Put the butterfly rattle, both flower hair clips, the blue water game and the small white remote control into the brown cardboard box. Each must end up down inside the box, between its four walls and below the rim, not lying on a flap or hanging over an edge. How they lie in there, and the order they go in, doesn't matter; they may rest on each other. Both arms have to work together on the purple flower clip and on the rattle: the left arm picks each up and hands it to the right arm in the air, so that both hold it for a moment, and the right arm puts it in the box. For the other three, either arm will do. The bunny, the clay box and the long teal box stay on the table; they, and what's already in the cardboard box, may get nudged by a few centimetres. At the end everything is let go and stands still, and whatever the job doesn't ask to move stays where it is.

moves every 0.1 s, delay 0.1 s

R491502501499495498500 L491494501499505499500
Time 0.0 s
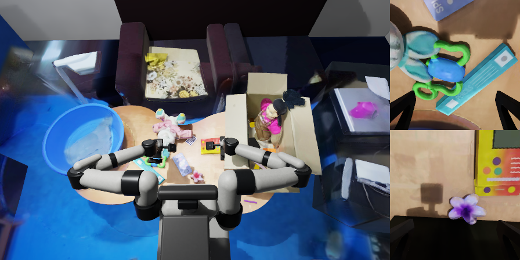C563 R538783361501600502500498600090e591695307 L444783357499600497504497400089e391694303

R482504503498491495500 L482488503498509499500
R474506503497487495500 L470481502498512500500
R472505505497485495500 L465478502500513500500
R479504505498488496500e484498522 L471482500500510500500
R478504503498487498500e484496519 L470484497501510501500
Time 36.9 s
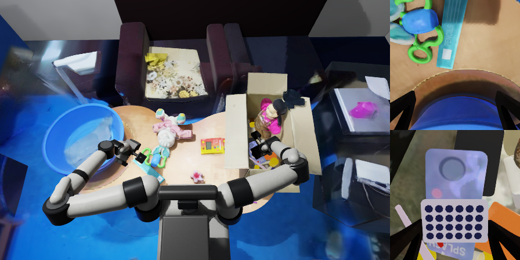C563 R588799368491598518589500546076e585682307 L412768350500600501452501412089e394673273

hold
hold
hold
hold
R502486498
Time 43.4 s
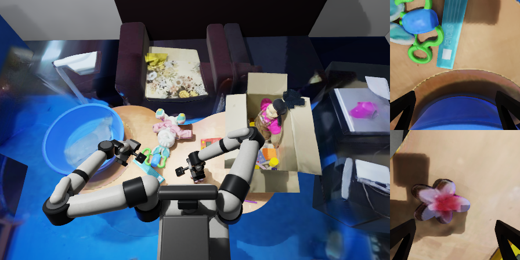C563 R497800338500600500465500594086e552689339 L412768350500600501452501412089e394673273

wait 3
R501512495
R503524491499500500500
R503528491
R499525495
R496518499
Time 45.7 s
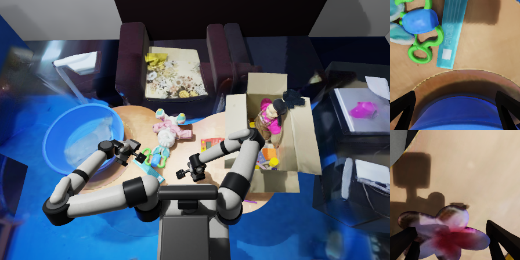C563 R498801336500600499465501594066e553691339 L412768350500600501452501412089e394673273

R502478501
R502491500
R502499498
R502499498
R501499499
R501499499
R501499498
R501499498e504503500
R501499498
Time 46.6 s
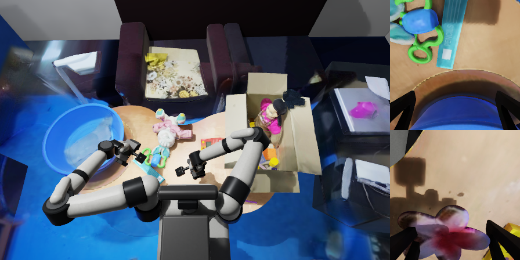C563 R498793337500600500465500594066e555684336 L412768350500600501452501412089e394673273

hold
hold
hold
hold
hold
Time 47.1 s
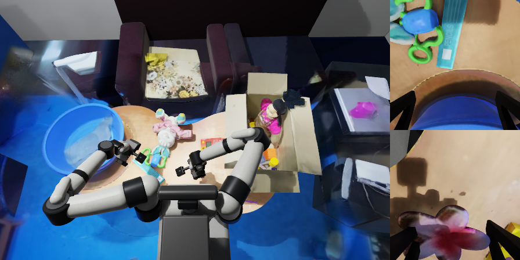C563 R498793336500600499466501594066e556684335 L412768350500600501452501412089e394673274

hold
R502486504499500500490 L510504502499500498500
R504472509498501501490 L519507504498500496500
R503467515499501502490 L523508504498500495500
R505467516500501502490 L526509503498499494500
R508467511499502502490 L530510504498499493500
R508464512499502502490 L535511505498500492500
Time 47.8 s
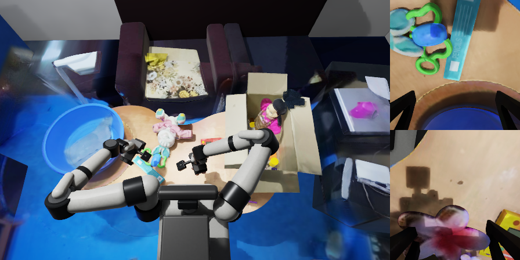C563 R500781339499600494467505594066e560673328 L420771352507600499453502412089e393675278

R505475511 L525508504499500494500
R507476510500501501490 L524507504499500495500
R509472507498501502490 L527508505499499494500
R512464512500502502490 L535510506498499492500
R508474511502502502490 L525507503499500494500
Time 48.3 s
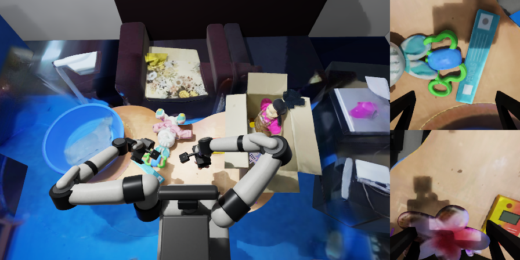C563 R505767343497600491470508595066e565664316 L433776354516599496454504411089e391679286

R509476507501502502490 L523507504499500495500
R512473505499502502490 L526508505499499494500
R516465511500503502490 L534510505498499492500
R511475510 L523508503499499495500
R513477509501502501490 L521508504499499495500
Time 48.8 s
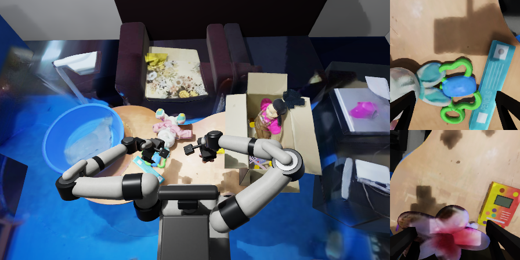C563 R510753347494599490473508596066e570658302 L447779356526596494454507411089e391685294

R516474507501502502490 L526509505499498494500
R521467511502504502490 L533510505498498493500
R515476510502503501490 L523507503498499495500
R516479508501502502490 L521507504499499496500
R520477506501502502490 L525508505499498495500
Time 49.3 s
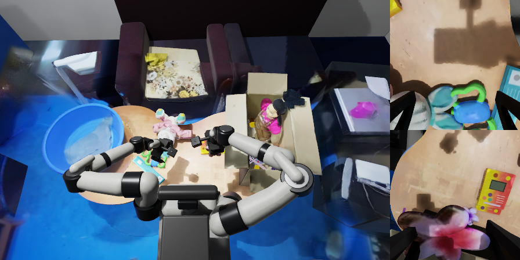C563 R518742349491599491477507597066e574657290 L458783358534594492456508410089e391691301

R527472509502505502490 L533510504498499493500
R518479507502504502490 L524507503499499495500
R520483505501503502490 L523508504499498495500
R526483504500503502490 L529508505499497494500
R532481506501505502490 L534509504498498493500
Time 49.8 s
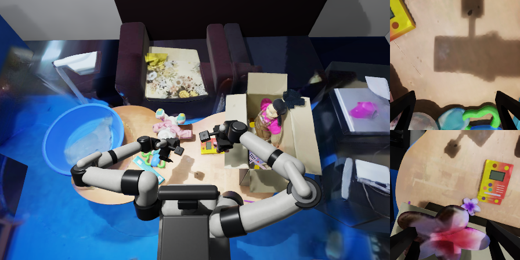C563 R527732351488599491481507598066e577658281 L470786360542590492459511409089e393698308

R533486505501505502490 L536509502498498493500
R534490502501504503490 L536510504498497494500
R533492502501505503490 L534510503498498494500
R534496501500506502490 L536508503499498494500
R535499500500505502490 L536509505499497494500
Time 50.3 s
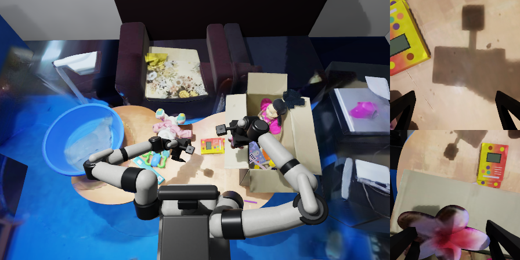C563 R543726353484598494489505599066e580662271 L487791362551585491463512408089e398709317

R534501499500504502490 L535508503498497494500
R535505499499505502490 L535508503498497494500
R534507498499504502490 L535509503498496495500
R533509497499505502490 L535508503498497495500
R533511497499505502490 L536507502498497495500
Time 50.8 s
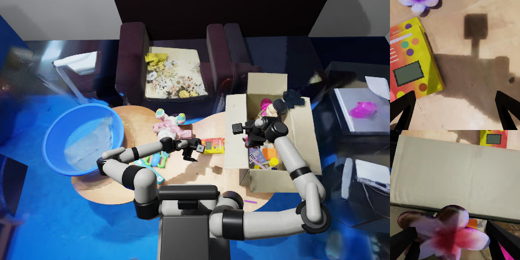C563 R560727354481598495496504600066e582666266 L504795364559580491468513406089e405721324

R533512497499504502490 L536507504498496495500
R532513496498504502490 L535507502498496495500
R531516496498504501490 L536507502498496495500
R531518496498504501490 L537508503498496495500
R529518496498503501490 L535507503498497495500
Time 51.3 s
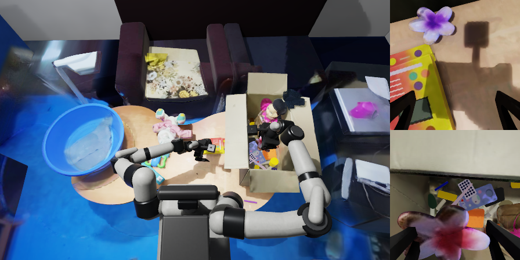C563 R575732352478597494503506600066e583668265 L520798365565576493474513404089e415732328

R528522496498503500490 L535506502498497495500
R526525497498503499490 L536507503498496496500
R523526496498503499490 L534507503498496496500
R519529496498502498490 L531505502499497496500
R516532497497500498490 L527505503499497497500
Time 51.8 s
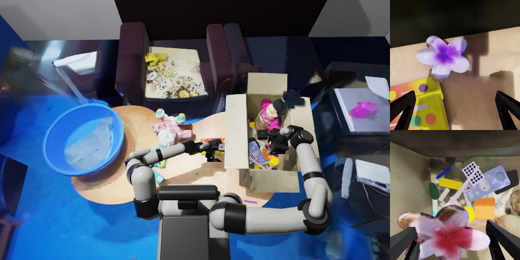C563 R588743351479597492509510599066e585669268 L537801366571570493480511403089e426741331

R513531496496500498490 L522505503499497498500
R510533496497500497490 L513502502
R507535497497499497490 L504501502
R507533497497499497490 L499502503
R506534496497499497490 L498502503
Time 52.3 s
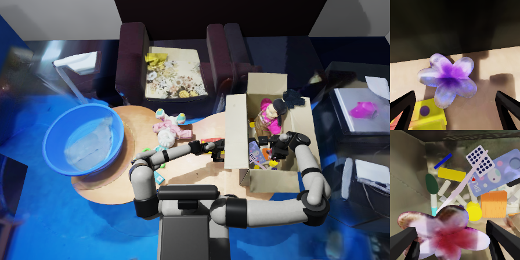C563 R594758349483598487511515598066e586670274 L544802366573568493482510402089e432745331

R505536496498499497490 L498502503
R504534496498499497490 L499502502
R504535495497499497490 L499501502
R504536497498499496490 L499501502
R504534497498499496490
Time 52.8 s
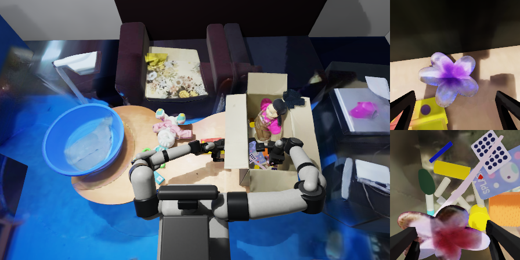C563 R596775347489598484510517598066e587672283 L544803367573568494482510402089e432745331

R502535494498499497490
R504536497499499497490
R503534496498499497490
R502530495498500497490e504514515
R501524497499500497490e504512511
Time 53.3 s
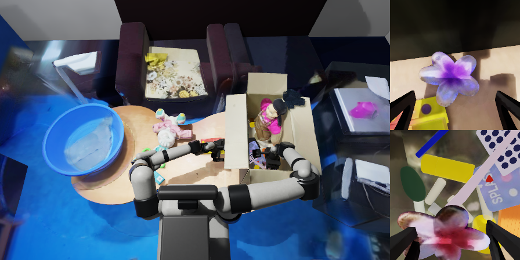C563 R597791345494598481510520597066e588677293 L544803367573568494483510402089e432745331

R500520498
R500517498500499499490
R500514500
R501511499500499498490
R502508500
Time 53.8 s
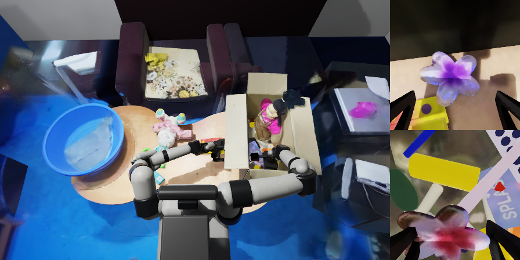C563 R597799344496598480510520597066e589681297 L544803367573568494483510402089e432745331

R500507501
R500507500
R501507501
R501507500
R500507500500500499490
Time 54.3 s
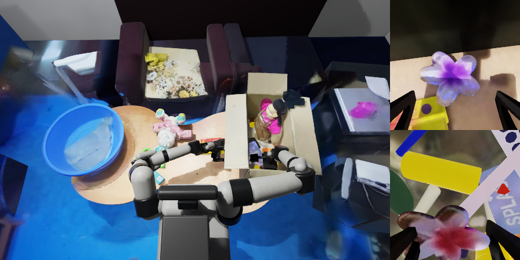C563 R598802343498598480511520597066e589682298 L544803367573568494483510402089e432745331

R500505500
R500504501
R499504501
R500504501
R499504501
R499504501
R499504502
R499504502
R499504501
R500504501
R499504502
R499504502
R499504501
R499504501500499500520 L508509502500500501500
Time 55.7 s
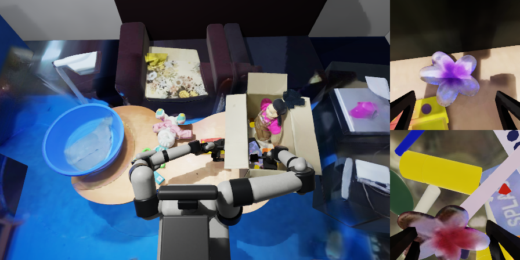C563 R598802343498598480511521597066e589682299 L544803367573568494483510402089e433746331

R499504501500499500520 L515517505500499502500
R499504501500499500518 L520518501
R500503500 L522513497
R499490503500501501500 L519509497
R499477507500503502500 L514507497
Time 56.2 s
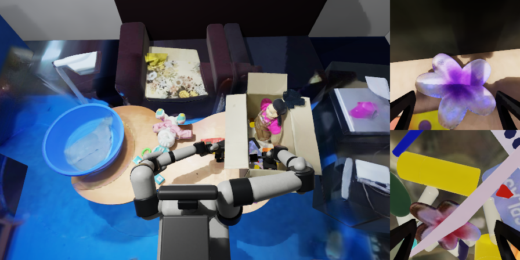C563 R598803344498598479510521597084e588682299 L550811369571570496484510402089e441749331

R498465510501505504500 L509503497
R498461512502506504500 L506501498
R496461512502505505500 L504501498
R494462511502505505500 L503500498500501499460
R494462510502505505500 L502499498500501499460
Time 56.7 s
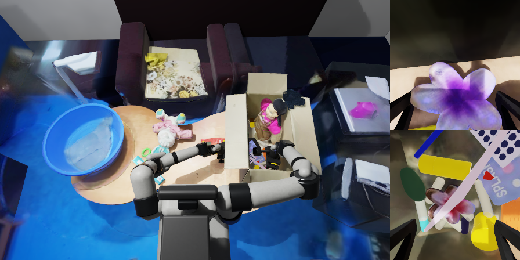C563 R597787347492597479517522596084e588677292 L553813369571570495484510402082e444750331

R494462510502505505500 L502499499500501500460
R497474508502504503500 L501499499500501500460
R495474507503505503506 L501499499500501500460
R492469506502506504506 L501499499500501500460
R491463507502507505500 L501499498
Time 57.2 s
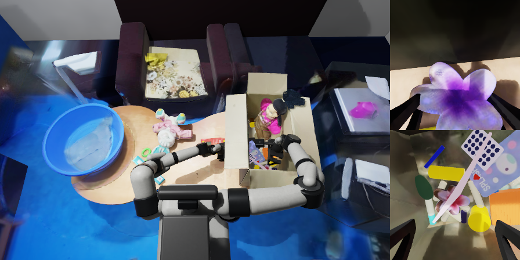C563 R595773350484597481523522595088e587673285 L553813369571570495484510402068e444750331

R495472509503505503500 L501499498
R492474506503505504500 L501498498
R489471503502506505500 L501498499
R488464505503508506500 L501498499
R492472507503505504500 L501499498
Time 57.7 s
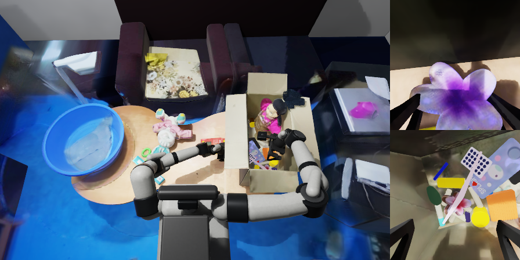C563 R591758352476596486531521593089e586670279 L553813369571570495484510402068e444750331

R484469505502507508500 L498487499
R474460504501511513500 L495475499
R469455506501512516500 L484463500
R469457508502511516500 L474460502
R473472503499508515500 L468469503
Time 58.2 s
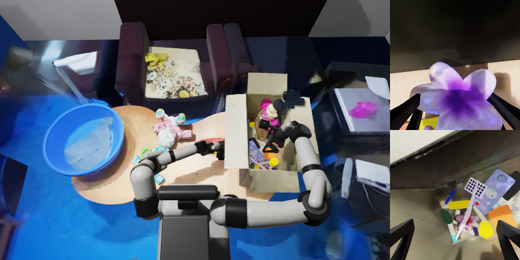C563 R580739356457590494542525587089e585668273 L550803368572569496484510402068e439747332

R477479501498506513500 L468479503
R488489501499504507500 L481490500
R496495501 L492496499
L500497497
L500498497
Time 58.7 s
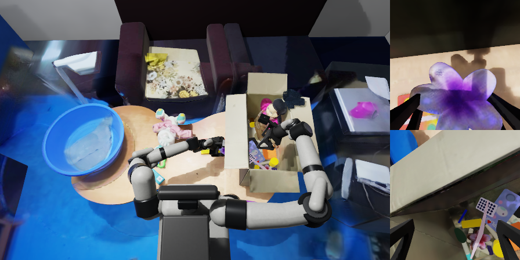C563 R573733356445584496544533583089e585668272 L541796370571570497485511402068e429742332

R498499501 L500498497
L501498497
L501497497
L501497497
L500497497
L500498497
L500498497
L501497497
L501497497
R496497501499501502500 L496498497499502494490
R492494501499502504500 L490499498499502489490
R489491502498503506500 L483499498498502485490
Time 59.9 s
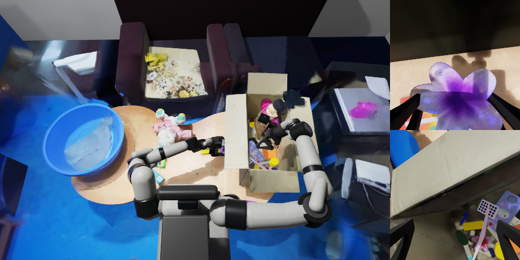C563 R572732356443582497545535582089e585668272 L540795371575566497484513402068e428742331

R486489504497504506500 L480498494497503483490
R484488505496504507500 L481489494498504481490
R483487504496504508500 L482485494499503481490
R483487504496504509500 L483480493499503481490
R483489504495505509500 L484476492499503481490
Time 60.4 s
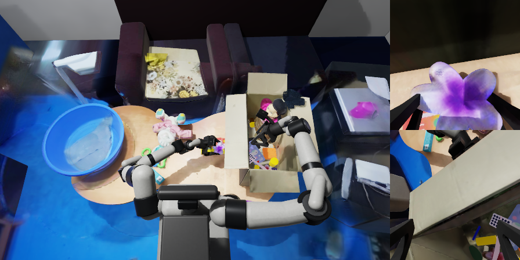C563 R564726357433574497546544577089e585667273 L532790371592540494486518403068e418747322

R484490504495504508500 L485471493500503480490
R484491504495504508500 L486469493500503480490
R485493504494504508500 L486467492500503481490
R485493504494503508500 L486465492500503481490
R492497503496502505500 L492476494500502488490
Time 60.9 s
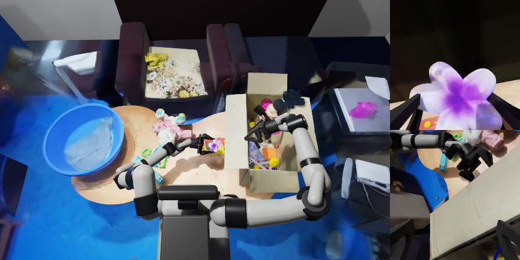C563 R556721359423564496544557569089e585666276 L524775369599507491490523403068e413750315

R492498503496502505500 L492476494501502488490
R490497503495502507500 L490468493501502484490
R491498503496501505500 L492474495501501487490
R491498503496501505500 L493475494501501488490
R490497503495502507500 L491467493501502484490
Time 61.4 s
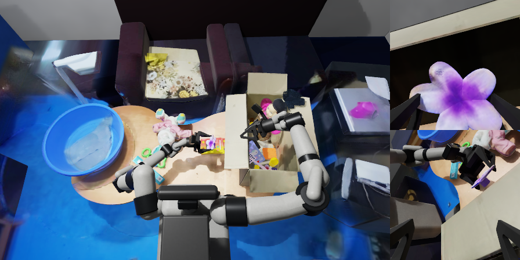C563 R551720360417556495540566563089e585666280 L520763368599486491495527404068e412752312

R492498503496501505500 L492471494501502487490
R491500503495501505500 L494472494501501488490
R489497504495502507500 L493466493501501484490
R491498503496501505500 L494471494502501487490
R492499502496501505500 L495472495501501487490
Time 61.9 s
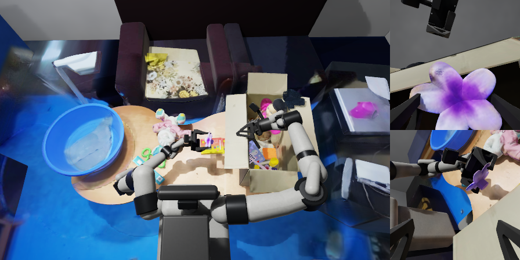C563 R545718361412546493535575557089e585666283 L516750366593464490501529404068e412754310

R490498503495501507500 L495464494501501483490
R492500503495501505500 L496470494502502486490
R492500503495501505500 L497470493502502487490
R489498504495501507500 L496464494501501484490
R492499503496500505500 L498469494501500486490e511511495
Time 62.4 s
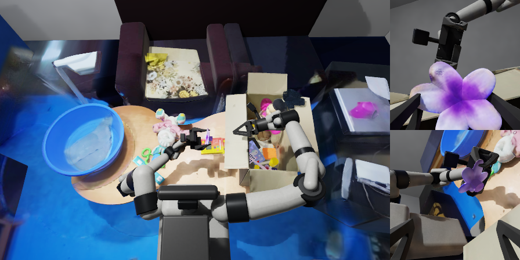C563 R541717361408537491528582550089e585667287 L514737365582444490507529404068e416758309

R491500503495500505500 L499469494501500486490e514512496
R490498504494501507500e505507510 L499466494500500484490
R491499503496500506500e505507508 L499469494501501486490
R491503501495500505500 L500472495501501488490
R491504501493501506500 L501473495500500488490
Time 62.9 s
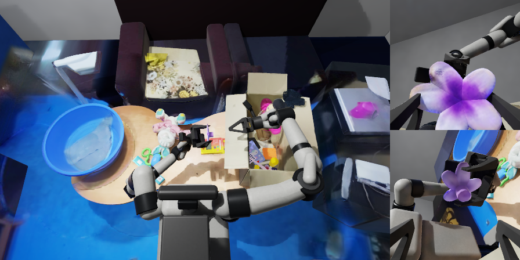C563 R535715363404527489520588544089e586669291 L514722363568428489514528405068e422763308

R488502502492501508500 L500480495499500490490
R487502503492500508500 L499489496500501495490
R480505501495500504500 L499497498
R471507498 L499498498
R468507495 L499498498
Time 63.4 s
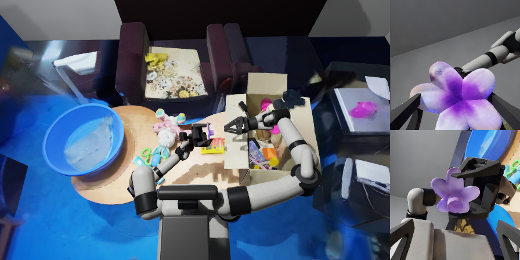C563 R528716364402516488511593534089e586671295 L515717362561422489517526405068e426764308

R472505496 L499498498
R480503499 L499498498
R484503499 L499498498
R486504499
R488503499
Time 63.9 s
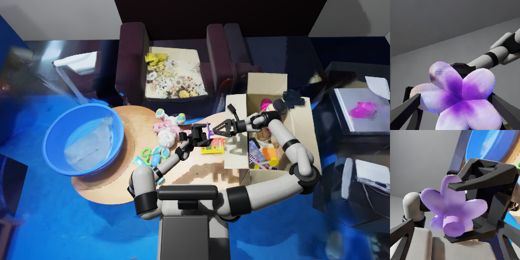C563 R517718362402516487511594534089e585671296 L514717362561421490516525405068e426764308

R490502499
R493502500
R494502500
R494502500
R494502500
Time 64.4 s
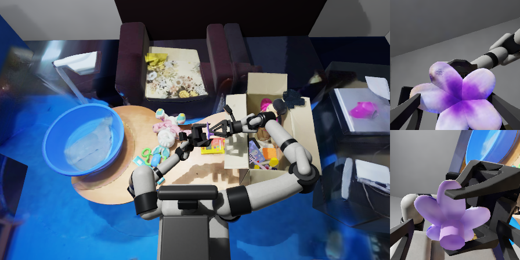C563 R513719361402516487511593534089e585671297 L514717362561421489516525405068e426764308

R494501500
R496501500e503504501
R496502500e503504501
R497502501
R500503501500501500460
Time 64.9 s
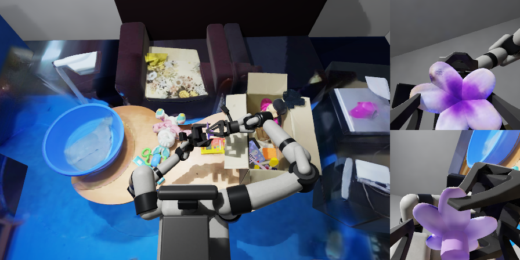C563 R510719361402516486511593535089e585672298 L514717362561421489516525405068e426764308

R501502501500501500460
R501502501500501500460
R501501501500500501460
R501501501500500501460
R501501501500501500460
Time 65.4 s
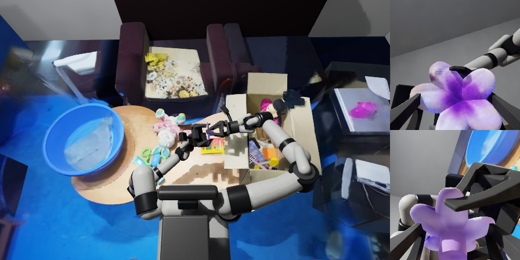C563 R510719361402517487511593535062e585672298 L514716362561421489516526405068e426764308

hold
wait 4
L501500501500499500521
L501500500500499500521
L500500500500500500519
hold
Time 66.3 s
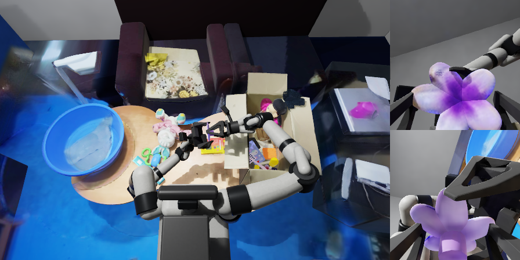C563 R510719361402516487511593534062e585672297 L514716362561421489516526405085e425764308

hold
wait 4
R515502500502501495490 L492512502501499504500
R530503501503503490490 L483524503502499509500
R528501501502504491490 L484522503502499508500
R529498502502504491490 L484521502502500510500
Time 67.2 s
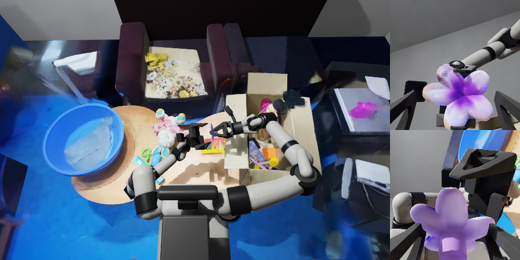C563 R516721361403523490519592535062e586671295 L511722362566425489515528405087e421763307

R533501500502504488490 L483521502502500513500
R535501502503505488490 L481523504502499515500
R537499504504506488490 L482519503503500514500
R537500503504506487490 L483519502503501514500
R535500503503506488490 L483518503503501514500
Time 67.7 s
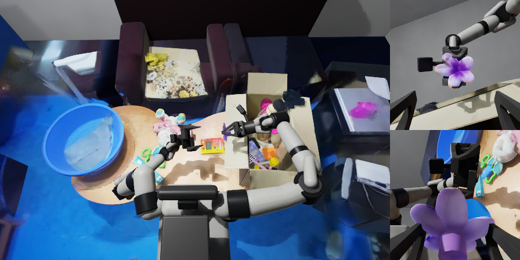C563 R531722362409541498538585537062e586669288 L503732363580441487510533406087e410755305

R536500503503506488490 L484517503503501514487
R538502502503505487490 L483517503503500515487
R536502502503505488490 L484516504503500514492
R535503503503506488490 L485516503503501515500
R536505502503505488490 L485518502503501516500
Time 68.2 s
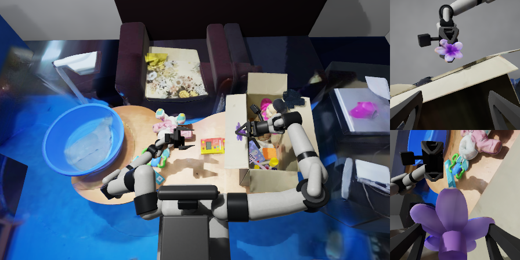C563 R548724363419559508557573537062e586667282 L495741365591461485501538408073e401746304

R535506502502505488490 L484517502503501515500
R535509502502505488490 L485517502503501515500
R534513502501504487490 L485517503503501515500
R533513501501504489490 L484516504503500514500
R530518501501503489490 L484517504503500515500
